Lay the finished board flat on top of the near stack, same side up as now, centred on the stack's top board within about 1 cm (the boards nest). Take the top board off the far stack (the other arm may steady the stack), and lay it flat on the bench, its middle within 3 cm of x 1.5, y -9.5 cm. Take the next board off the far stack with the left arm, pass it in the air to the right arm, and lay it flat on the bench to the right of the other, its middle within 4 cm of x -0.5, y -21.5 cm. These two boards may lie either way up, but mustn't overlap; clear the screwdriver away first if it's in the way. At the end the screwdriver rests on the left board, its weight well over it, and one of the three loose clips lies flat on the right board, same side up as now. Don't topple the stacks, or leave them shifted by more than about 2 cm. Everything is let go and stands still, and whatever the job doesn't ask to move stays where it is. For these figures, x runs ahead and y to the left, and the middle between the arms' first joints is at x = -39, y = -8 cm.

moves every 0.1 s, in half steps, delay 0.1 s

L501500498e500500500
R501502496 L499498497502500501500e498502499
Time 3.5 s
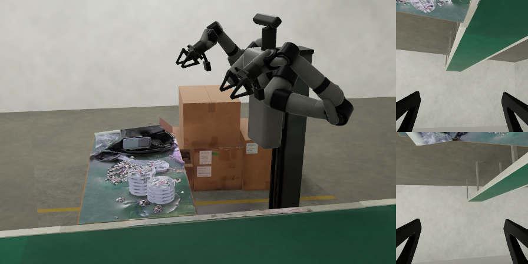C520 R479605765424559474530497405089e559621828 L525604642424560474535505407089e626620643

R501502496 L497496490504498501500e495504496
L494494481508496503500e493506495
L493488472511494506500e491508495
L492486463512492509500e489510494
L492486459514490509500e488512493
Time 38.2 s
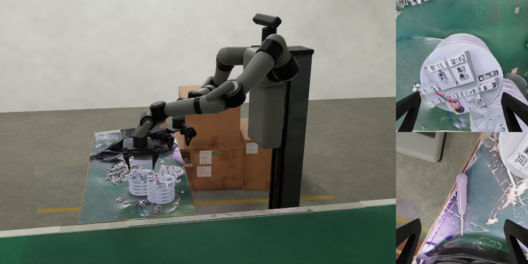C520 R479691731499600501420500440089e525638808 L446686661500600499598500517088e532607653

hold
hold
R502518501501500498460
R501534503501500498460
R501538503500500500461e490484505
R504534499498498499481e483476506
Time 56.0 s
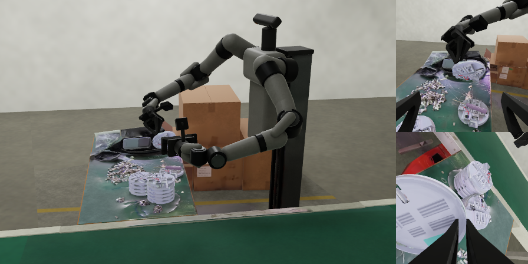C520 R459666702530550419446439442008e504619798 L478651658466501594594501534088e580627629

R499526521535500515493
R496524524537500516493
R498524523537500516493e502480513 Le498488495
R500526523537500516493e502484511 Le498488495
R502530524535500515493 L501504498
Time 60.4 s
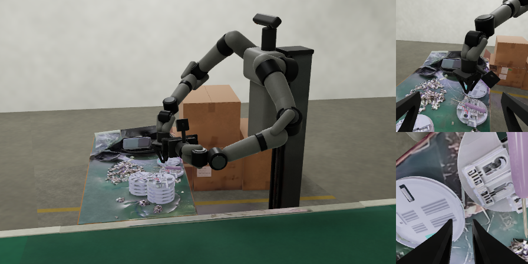C520 R463699716500600499459500409021e501616793 L478652658466500594594500534088e580625629

R495458483502486501500
R497474473502470501500
R496490464502464501500
R497492450500462500500
R498494448500462500500
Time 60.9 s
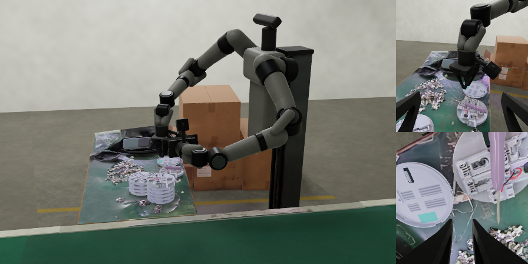C520 R463694711501600501480501402021e499614788 L478652658466500594594500534088e580625629

R495494449499462502500
R496494447499462502500
R496494447499464502500
R497492444497464501500
R499492444498462499500
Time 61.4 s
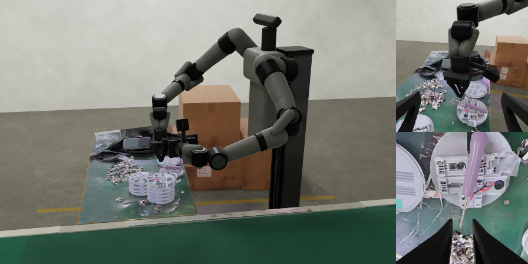C520 R462694700500600501513501401021e496615775 L478652658466500594594500534088e580625629

R499492444498462499500
R498492442497462501500
R499492440496462501500
R502494441496462501500
R506506453497472501500
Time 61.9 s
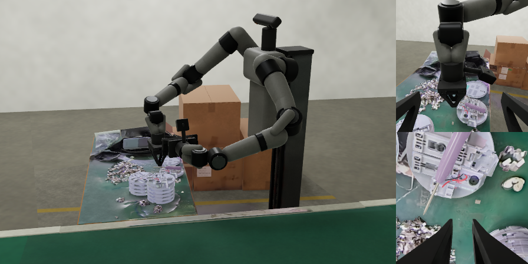C520 R460694689500600501545501411021e495615760 L478652658466500594594500534088e580625629

R510518465498480499500
R510526484498490499500
R513526494
R513524500
R509518499
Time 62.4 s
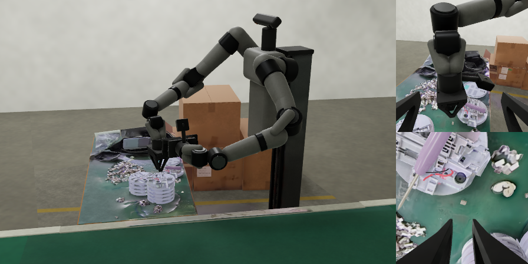C520 R461698685499600501553501415021e496617752 L478652658466500594594500534088e580625629

R506514500
R504516499
R503516497
R504516495
R505510493
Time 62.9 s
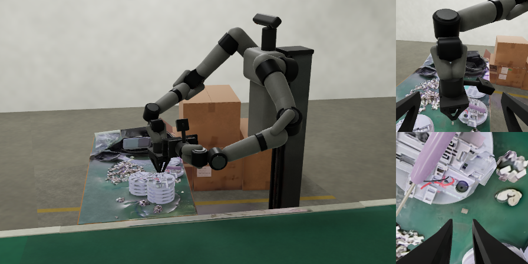C520 R462702686499600501553501415021e497619752 L478652658466500594594500534088e580625629

R504504495
R504500495
R504500495
R503500497
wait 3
R496508494501514498500
R488512491501528498500
R491518495500520500500
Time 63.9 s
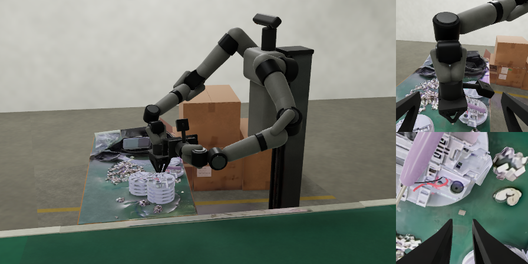C520 R461704685500600500545500411021e497619751 L478652658466500594594500534088e580625629

R499518497
R501518498
R499514496
R499512496
R501512496
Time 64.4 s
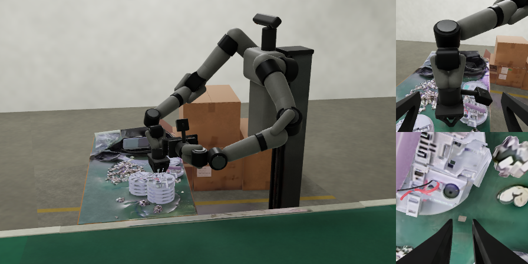C520 R460708685499600500542500409021e498621749 L478652658466500594594500534088e580625629

R501510498
R501506498
R503508499
R503508499
R503508499
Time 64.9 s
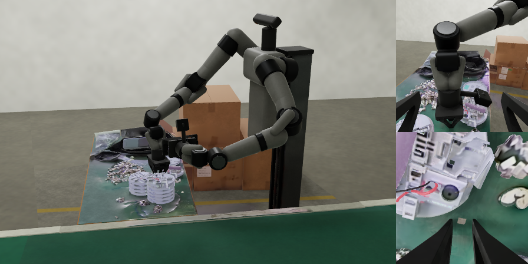C520 R460709685500600500543500410021e498621748 L478652658466500594594500534088e580625629

R503508499500502500479
R503508499500502500479
R500500500500500500491
R500500500500500500493
R501498498500500500493
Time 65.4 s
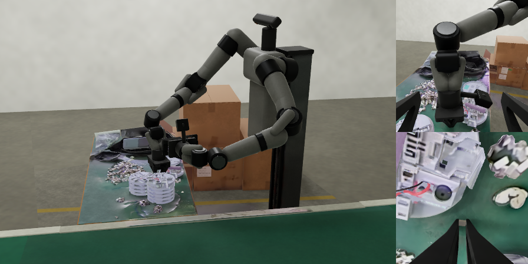C520 R461709683500600499543499410007e498621750 L478652658466500594594500534088e580625629

R500498500500500500493
R499474502
R500450500
R494428523
R488420549
R486452578505500504493
R489486590507502505493
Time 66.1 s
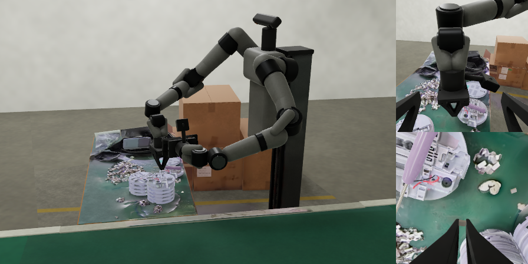C520 R463694685501600496544496411007e496618759 L478652658466500594594500534088e580625629

R496504592506502502493
R498506563
R501502556
R507500562
R509500576
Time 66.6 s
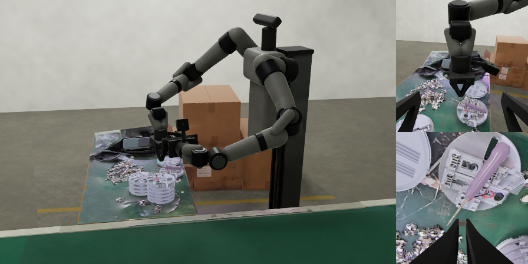C520 R463693702499600498544499410007e495614774 L478652658466500594594500534088e580625629

R498506563
R503506561504502501493
R510500561
R509500574e519492560
R498506565504504499493e515498542
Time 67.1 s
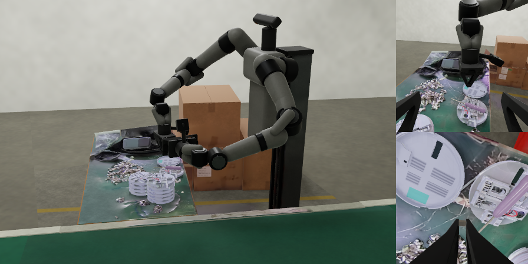C520 R465693718499600498544499410007e498612787 L478652658466500594594500534088e580625629

R503522550
R507524534
R511524529
R506526525
R502524511
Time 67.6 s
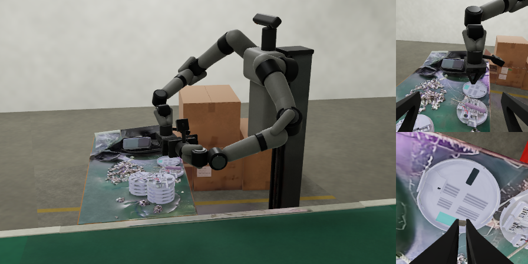C520 R466699727500600500543500410007e501613794 L478652658466500594594500534088e580625629

R504520501
R502516501
R502514501
R498514499
R499514497
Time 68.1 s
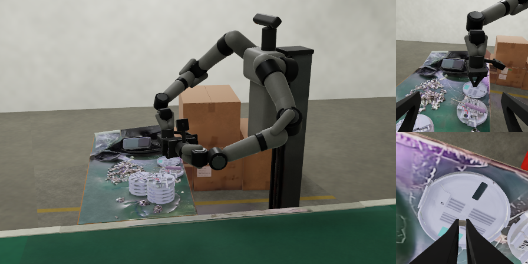C520 R467704729500600501543500410007e502615794 L478652658466500594594500534088e580625629

R497514497
R499510497
R499504497
hold
R496498499
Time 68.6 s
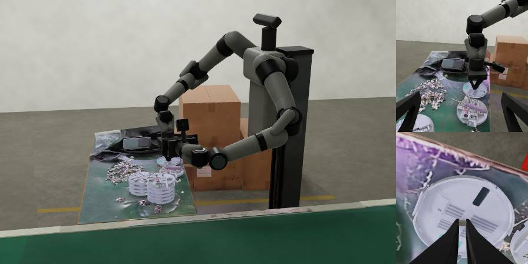C520 R467706729500600500543500410007e502617794 L478652658466500594594500534088e580625629

R496498499
R496498499
hold
hold
hold
R498500499501500503514
R498500499502500501511
R500500500500500500509
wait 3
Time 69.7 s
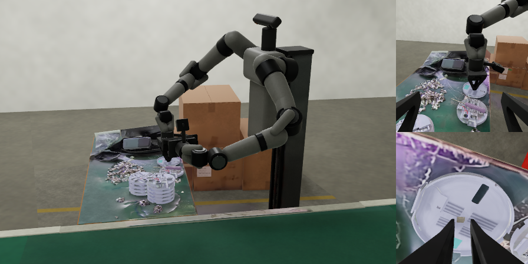C520 R467706728500600500543500410017e502616794 L478652658466500594594500534088e580625629

R501482503
R502464501
R494438500502500501540
R482424502503500503540
R481420499501498503529
R481422499501500503509
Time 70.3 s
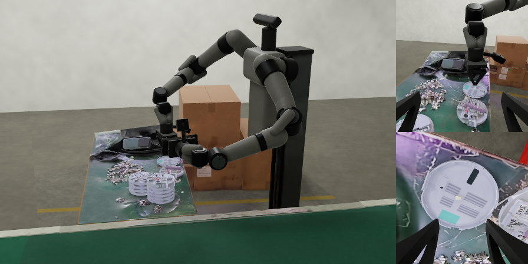C520 R465691727499600499542500409057e500610795 L478652658466500594594500534088e580625629

R485438501
R489452500
R497478503
R501494504
R502502505
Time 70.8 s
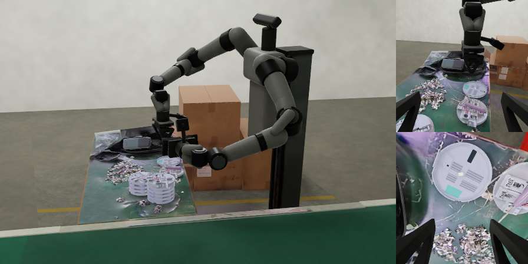C520 R462682726498600499542500409058e499603796 L478652658466500594594500534088e580625629

R502502505
R502502505
R503502503
R503502503
hold
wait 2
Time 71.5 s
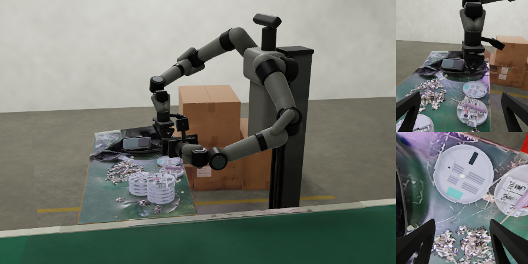C520 R463682727499600500542501409058e499603796 L478652658466500594594500534088e580625629

hold
hold
hold
hold
hold
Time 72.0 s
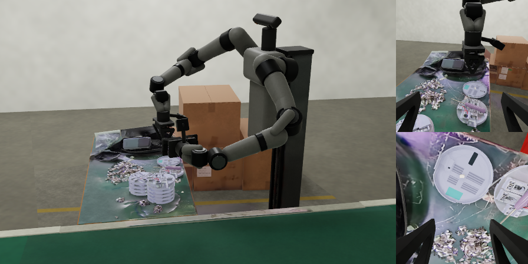C520 R463682726499600500542501409058e499603796 L478652658466500594594500534088e580625629

hold
hold
hold
hold
hold
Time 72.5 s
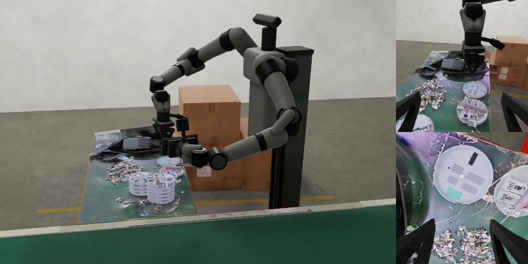C520 R463682726499600500542501409058e499603796 L478652658466500594594500534088e580625629

hold
hold
hold
hold
hold
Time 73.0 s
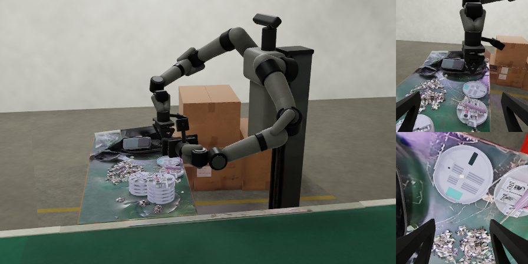C520 R463682726499600500542501409058e499603796 L478652658466500594594500534088e580625629

done
